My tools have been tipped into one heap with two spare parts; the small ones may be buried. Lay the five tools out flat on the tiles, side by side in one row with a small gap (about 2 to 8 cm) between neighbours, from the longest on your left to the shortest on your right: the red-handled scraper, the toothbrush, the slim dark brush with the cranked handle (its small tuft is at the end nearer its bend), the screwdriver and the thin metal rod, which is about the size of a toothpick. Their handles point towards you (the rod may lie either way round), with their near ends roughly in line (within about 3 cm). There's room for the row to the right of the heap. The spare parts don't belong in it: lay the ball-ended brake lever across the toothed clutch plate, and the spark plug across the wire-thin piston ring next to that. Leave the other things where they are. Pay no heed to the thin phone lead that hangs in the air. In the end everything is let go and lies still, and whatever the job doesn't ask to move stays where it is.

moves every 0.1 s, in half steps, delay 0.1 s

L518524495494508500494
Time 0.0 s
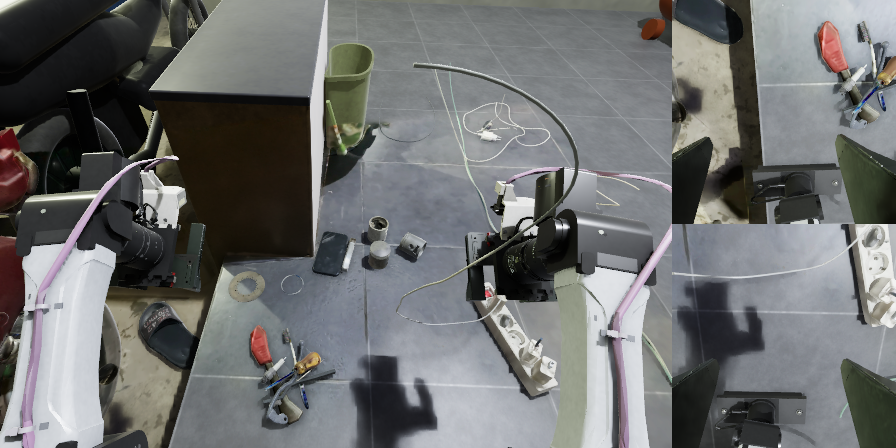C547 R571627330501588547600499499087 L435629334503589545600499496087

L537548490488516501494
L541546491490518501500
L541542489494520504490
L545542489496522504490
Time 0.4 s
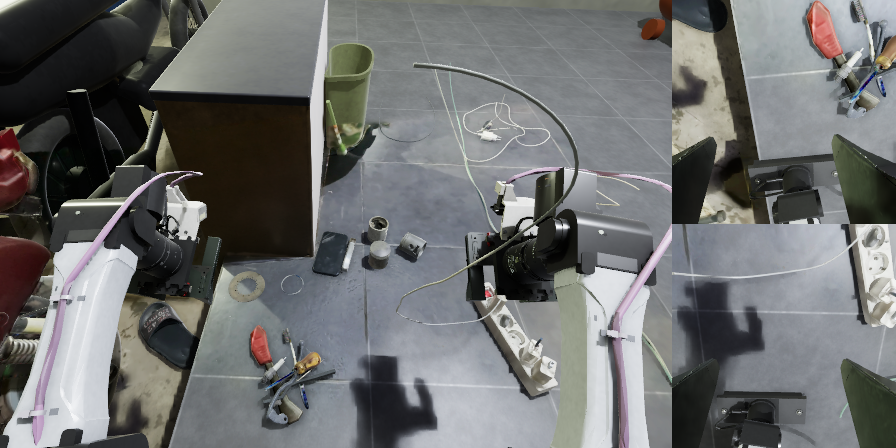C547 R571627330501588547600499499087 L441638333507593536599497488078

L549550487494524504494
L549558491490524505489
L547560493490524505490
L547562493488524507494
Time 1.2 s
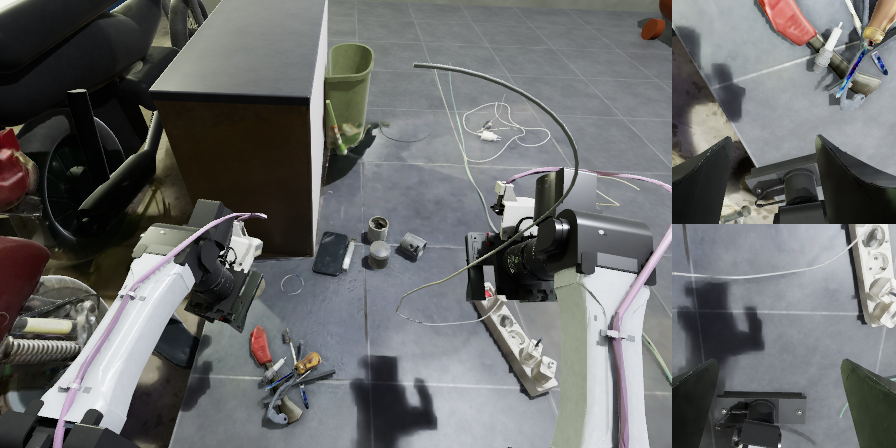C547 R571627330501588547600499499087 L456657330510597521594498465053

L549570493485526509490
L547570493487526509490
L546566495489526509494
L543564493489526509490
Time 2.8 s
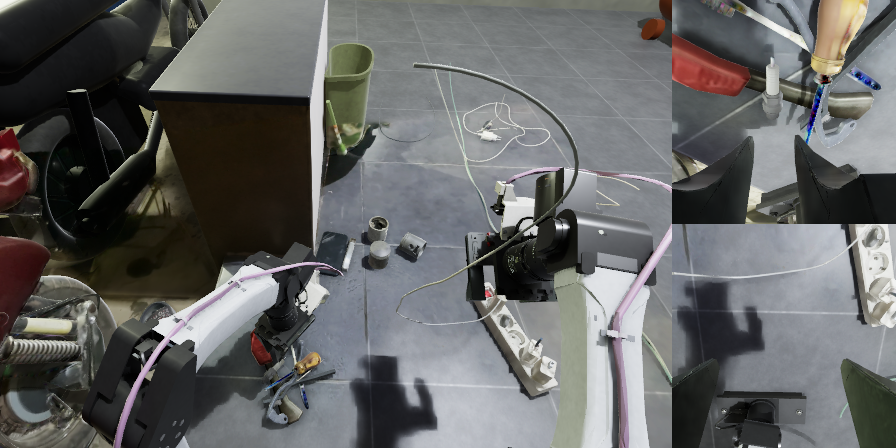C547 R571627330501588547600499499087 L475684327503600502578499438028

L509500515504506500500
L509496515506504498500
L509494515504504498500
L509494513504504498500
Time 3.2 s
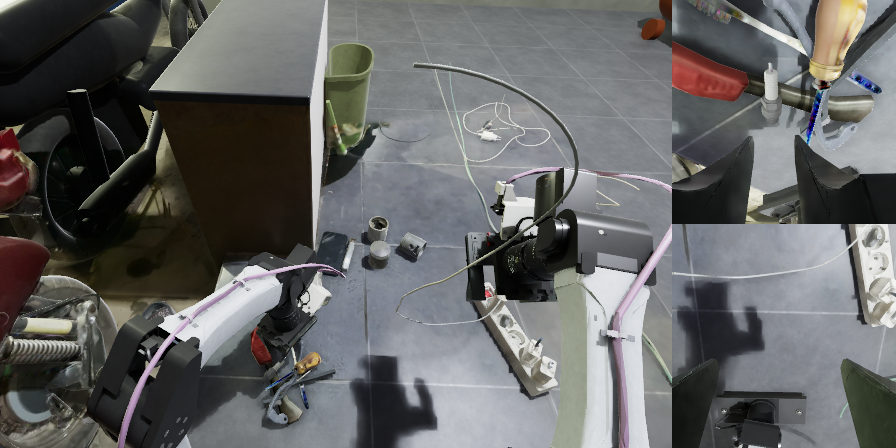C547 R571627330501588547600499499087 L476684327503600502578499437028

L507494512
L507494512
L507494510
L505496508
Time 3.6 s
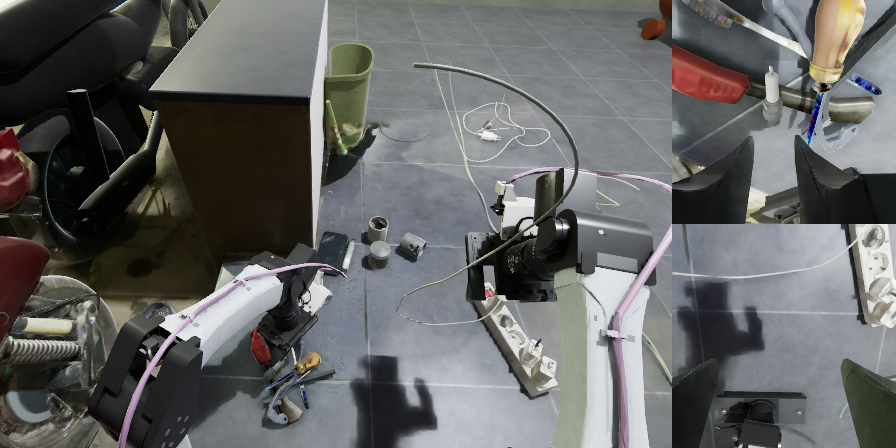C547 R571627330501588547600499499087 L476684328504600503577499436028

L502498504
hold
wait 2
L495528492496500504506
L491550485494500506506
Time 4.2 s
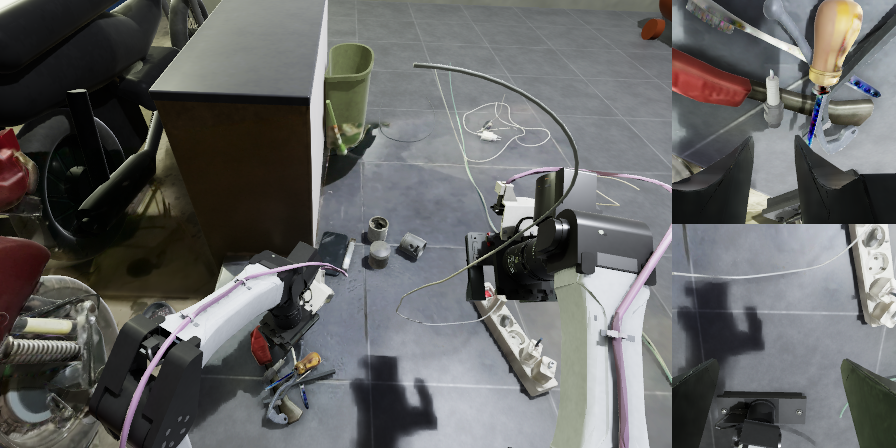C547 R571627330501588547600499499087 L477684329504600504576499435029

L485560477490500507500
L482562467485500509500
L484556473488500507500
L486550475490500505500
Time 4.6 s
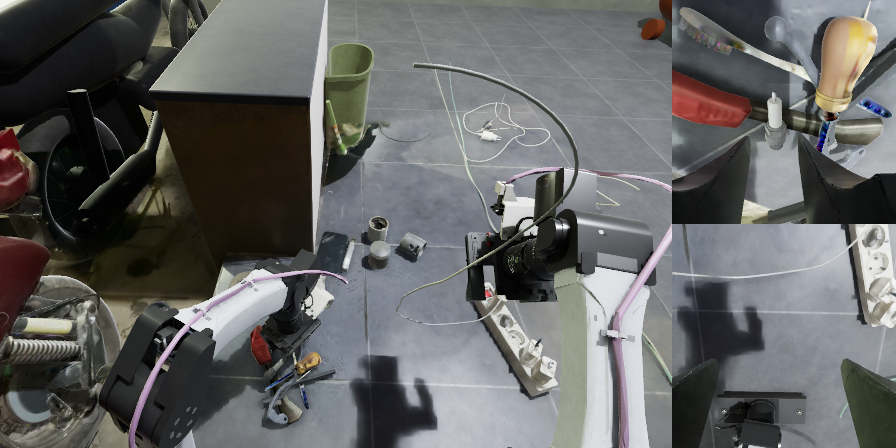C547 R571627330501588547600499499087 L476692329503600503576500435033

L486544475490500505500
L486538475492500505500
L487532477492500505500
L489528481494500504500
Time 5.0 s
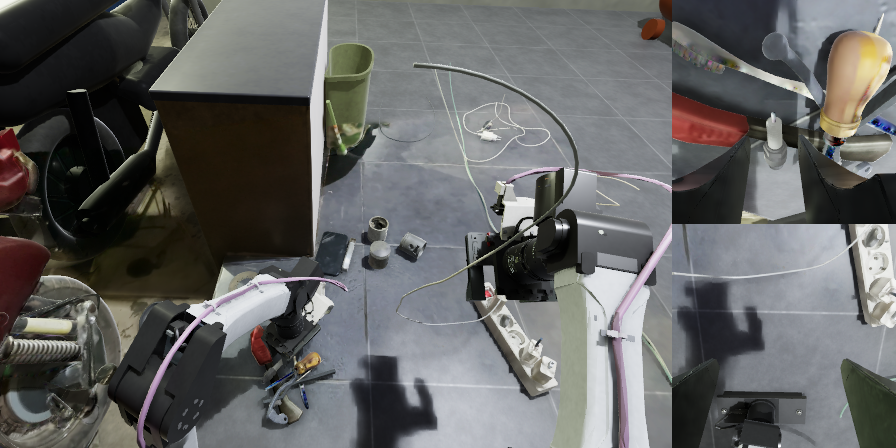C547 R571627330501588547600499499087 L476697329502600502576500435033

L493524488
L495522488496500502500
L497522490498500500500
L495518488
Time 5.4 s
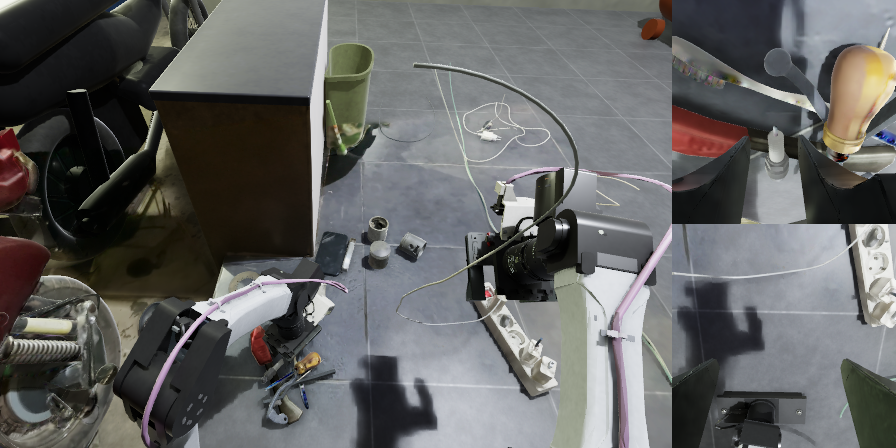C547 R571627330501588547600499499087 L477699331503600504576500435033

L489516479494500504500
L488514475492500503500
L489514477492500503500
L489514477492500503500
L489514477492500503500
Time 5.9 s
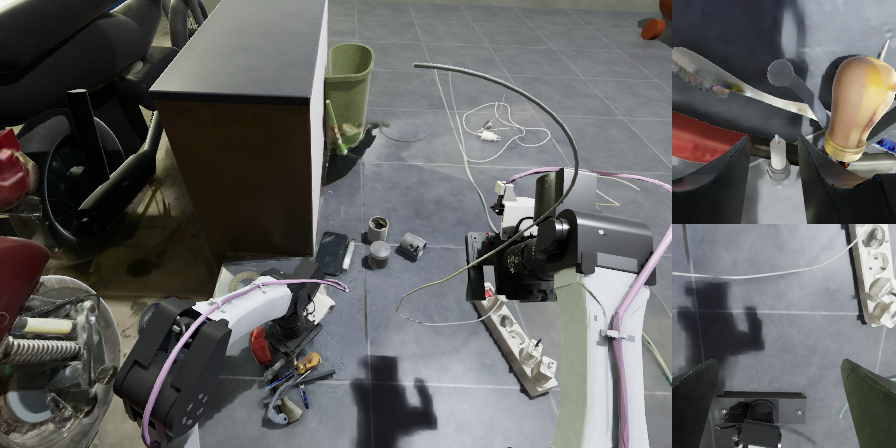C547 R571627330501588547600499499087 L477699331503600504576500435033

L491510481494500504500
L495506488
L497502492
L496502494
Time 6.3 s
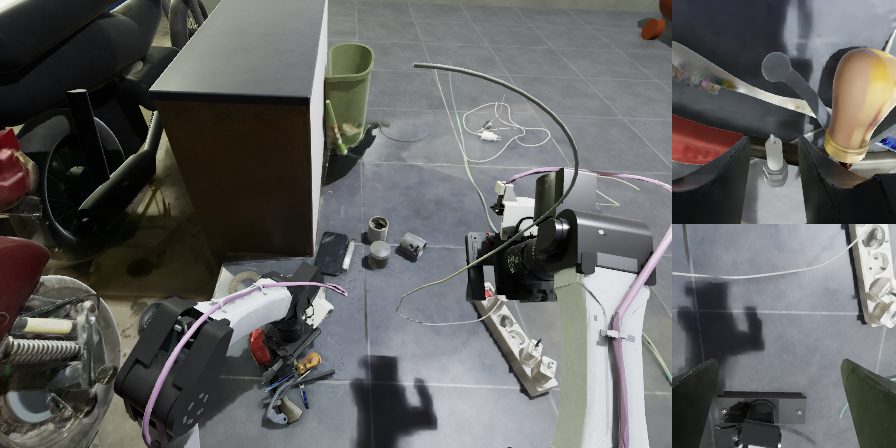C547 R571627330501588547600499499087 L476700329502600502576500435033

L498500496
hold
hold
L500500500500500500467
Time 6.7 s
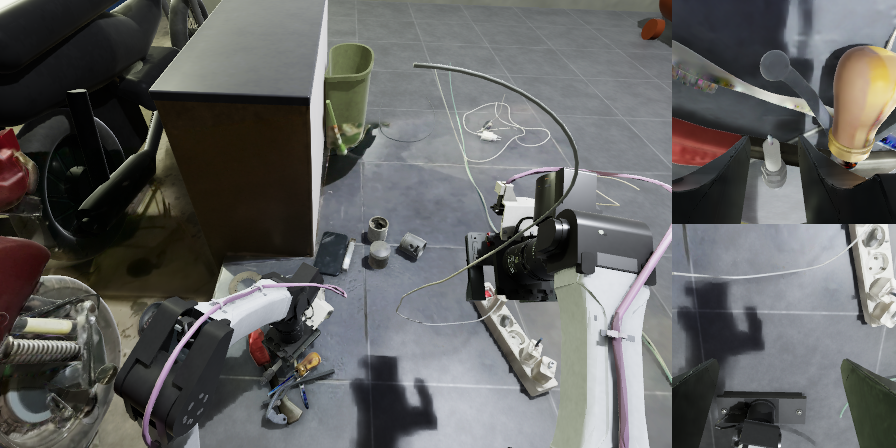C547 R571627330501588547600499499087 L476701329502600501576500435033

L500500500500500500467
L507466514504500496486
L514434527510500495491
L516402533514500493491
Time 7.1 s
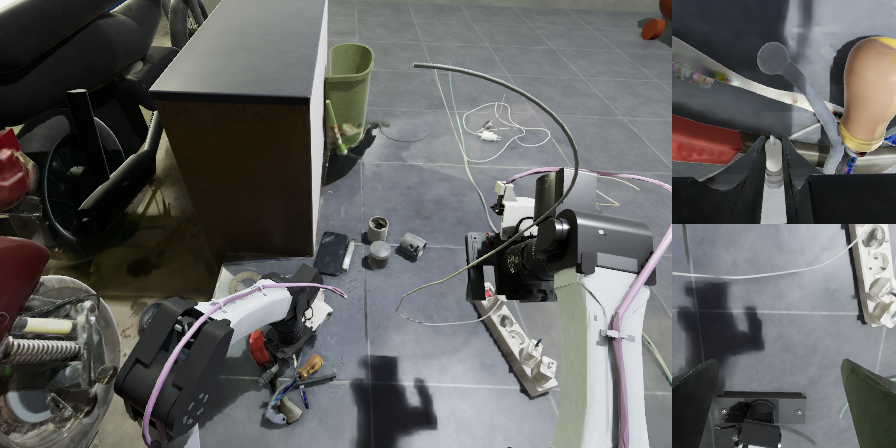C547 R571627330501588547600499499087 L475700327500600499576499435011

L520380537519500489491
L514402527515500491491
L511434521512500493491
L505460510506500496491
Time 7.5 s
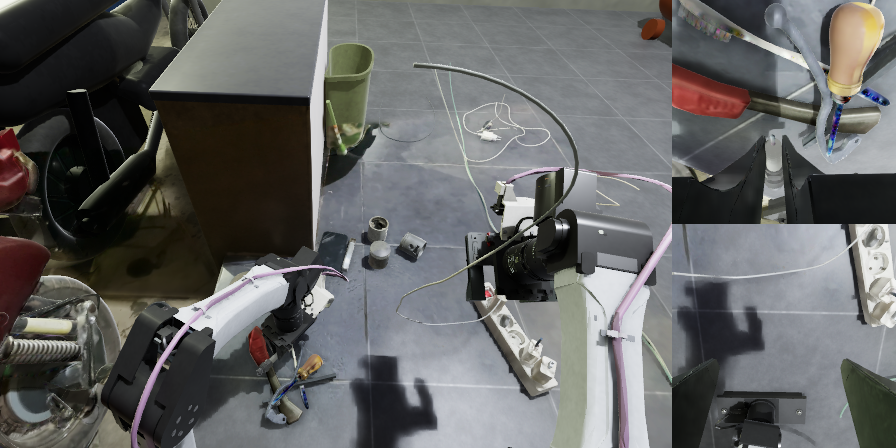C547 R571627330501588547600499499087 L476688329501600500576499435011

L502466504
L505464508506500496491
L507466512508500495491
L509466517510500495491
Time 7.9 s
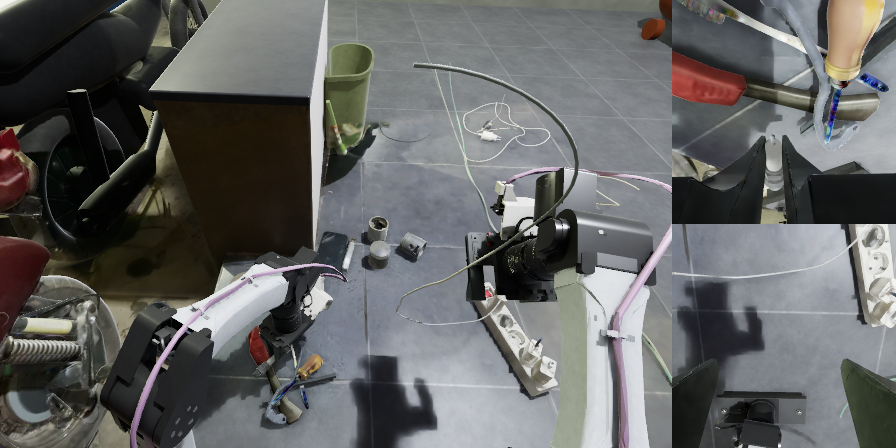C547 R571627330501588547600499499087 L475686326499600496576498435011

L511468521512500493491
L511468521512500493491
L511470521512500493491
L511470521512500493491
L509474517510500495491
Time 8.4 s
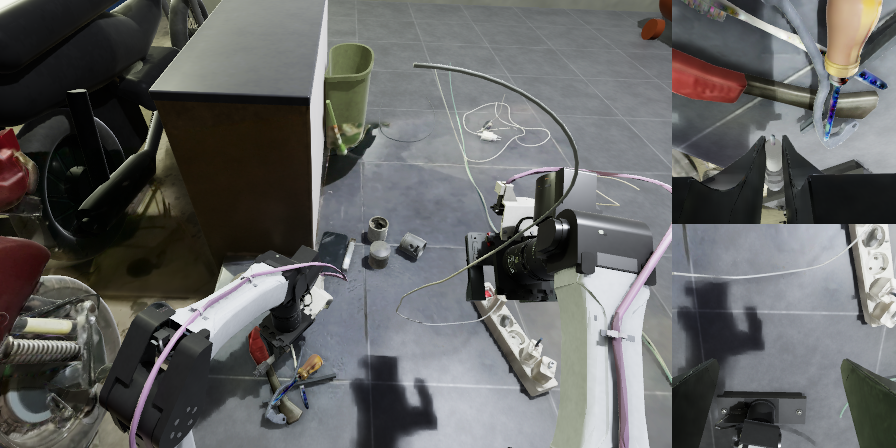C547 R571627330501588547600499499087 L475684327500600499576499435011

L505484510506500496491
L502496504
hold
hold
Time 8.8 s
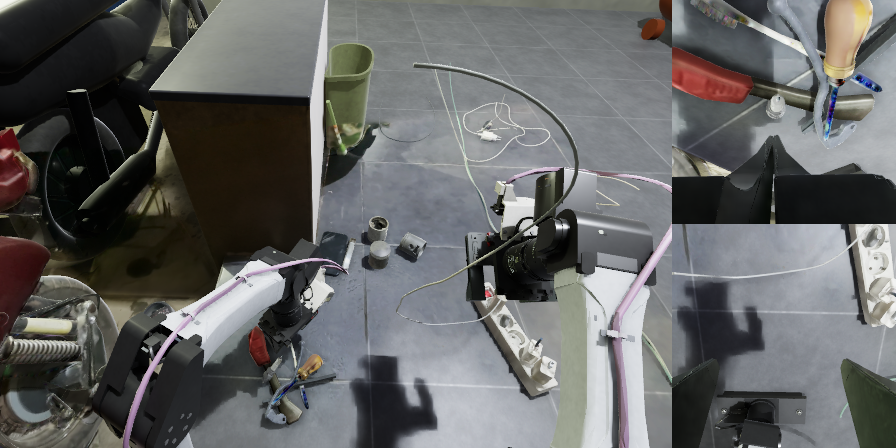C547 R571627330501588547600499499087 L476682329502600502576500435000

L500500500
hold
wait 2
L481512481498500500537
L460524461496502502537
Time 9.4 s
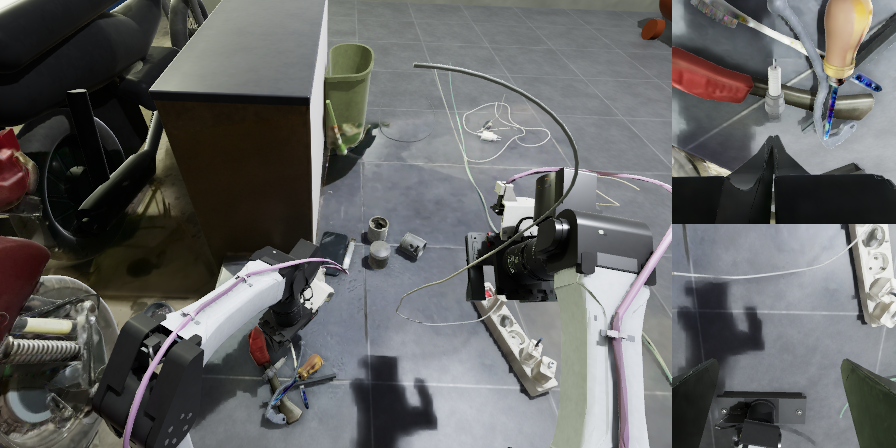C547 R571627330501588547600499499087 L476682329502600502576500435013

L453530451494502504525
L460546463494502504500
L473560476494502504500
L479550479492500503500
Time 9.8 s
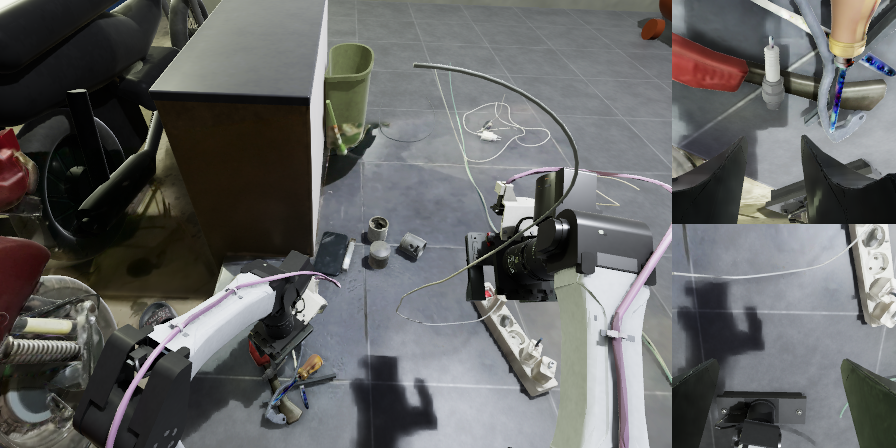C547 R571627330501588547600499499087 L472687323502600501574500433038

L483548481492500503500
L485554487494498504500
L485548485492498503500
L483550481490498505500
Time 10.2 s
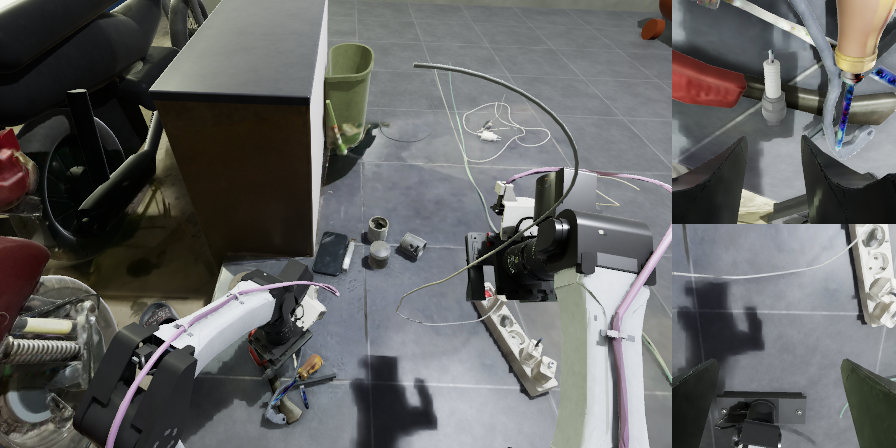C547 R571627330501588547600499499087 L471691323502600502574500433038

L483550483492498503500
L483550481492496505500
L483544479490496505500
L487538485492498503500
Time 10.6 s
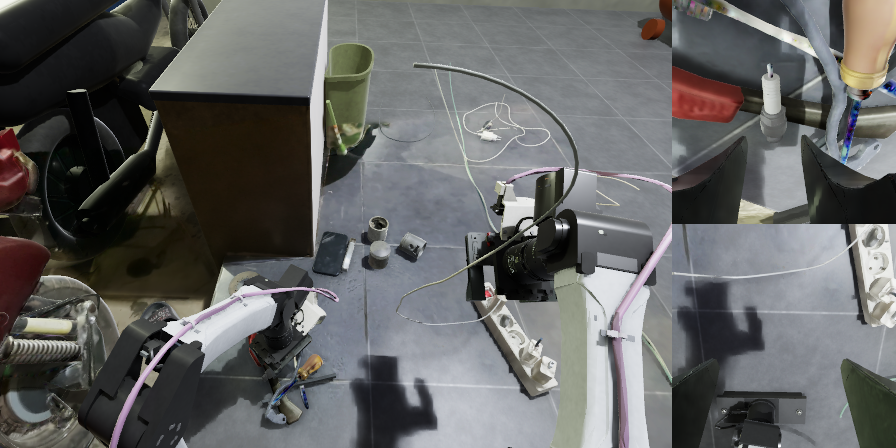C547 R571627330501588547600499499087 L471695323502600502574500432038

L493534490494498502500
L495534492496500502500
L497534492
L495532488494500504500
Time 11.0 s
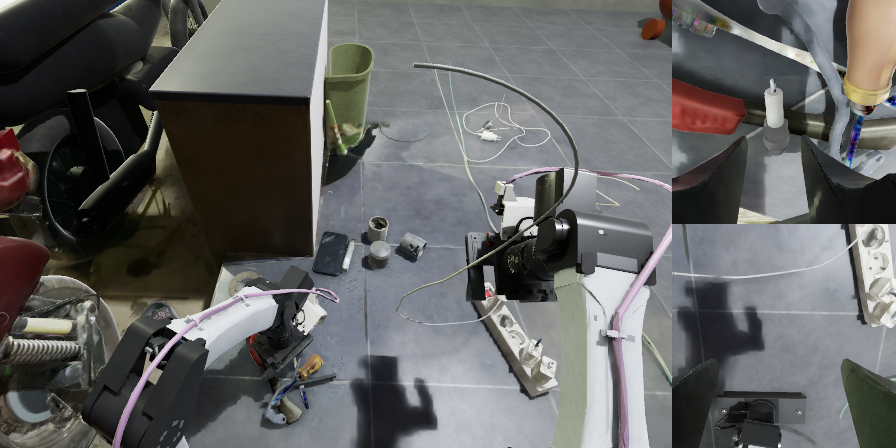C547 R571627330501588547600499499087 L472697325503600504574501432038

L493530484494500504500
L491526483494500504500
L489524481492498503500
L489524481492498503500
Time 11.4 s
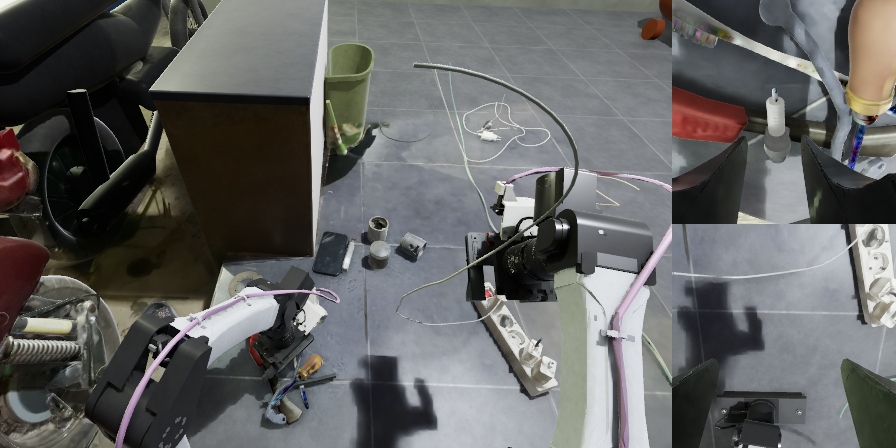C547 R571627330501588547600499499087 L472698325503600505574501432038

L489524481492498503500
L491520483494500504500
L495512492
L498504498
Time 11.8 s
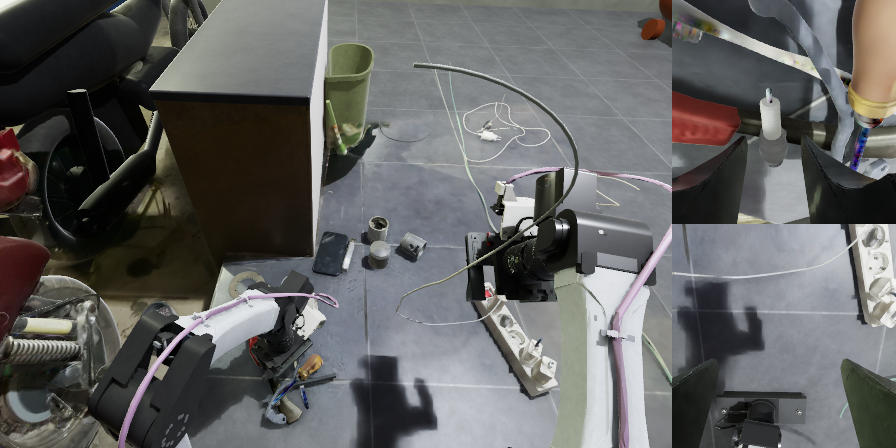C547 R571627330501588547600499499087 L471700323502600502574500432038

hold
hold
L500502500498500500463
L500502500498500500463
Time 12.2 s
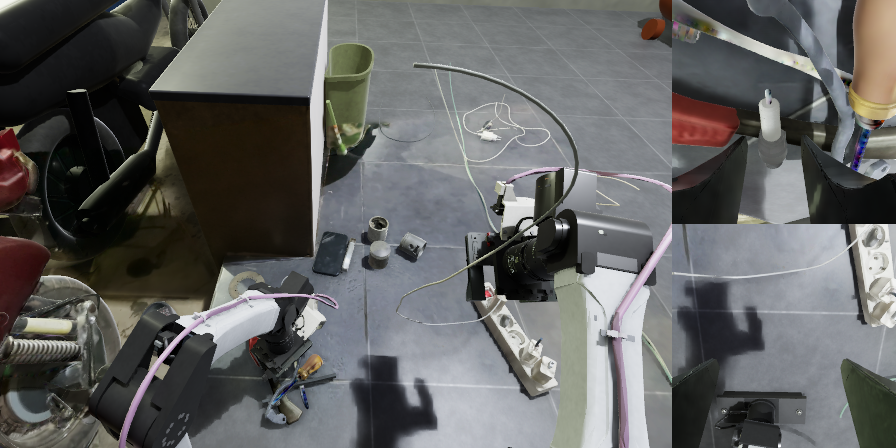C547 R571627330501588547600499499087 L471700323501600501574500432019

L507462512504500498482
L514422525510500495481
L509412519508500497481
L505416510508500497490
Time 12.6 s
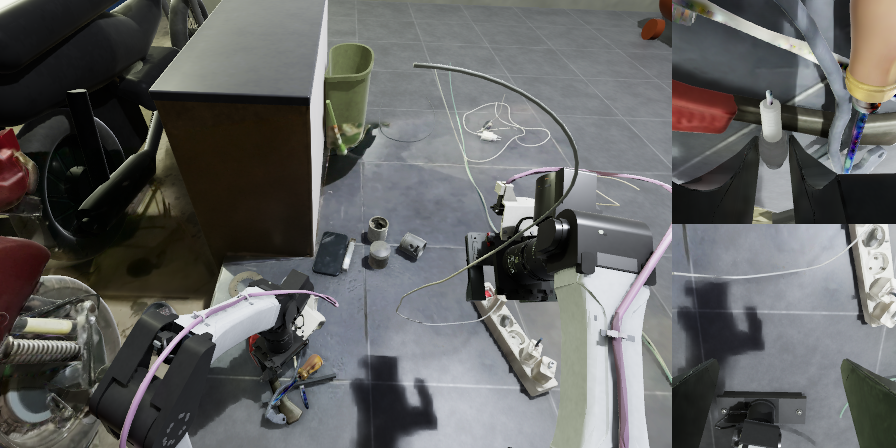C547 R571627330501588547600499499087 L471695323500600499574499432020

L502442504506500496490
L505462510506498496490
L509470517508498495490
L509470519510500495490
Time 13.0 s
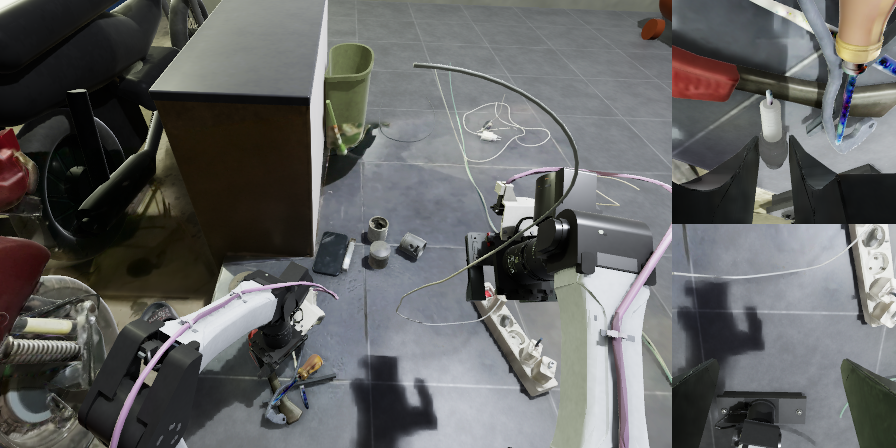C547 R571627330501588547600499499087 L470691321500600498574499432020

L509472517508500495490
L509472517508500495490
L507476512508500497490
L505484508506500496490
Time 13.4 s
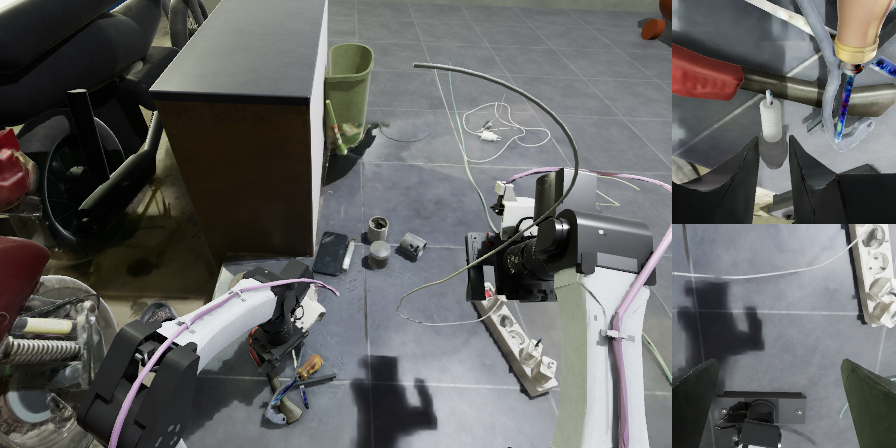C547 R571627330501588547600499499087 L471689323501600500574499432020

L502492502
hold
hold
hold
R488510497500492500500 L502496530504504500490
